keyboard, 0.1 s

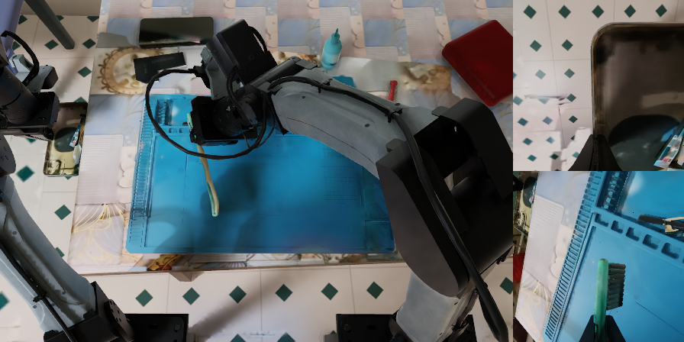R -97 633 312, -63 78 7, 75 58 31, 6. L -388 720 357, 3 100 -3, 100 -3 3, 2. Camera 717, 0 93 37, 100 0 0

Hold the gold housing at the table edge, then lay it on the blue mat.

R> d24 f2 s4 q2 l1 x6 L> x2
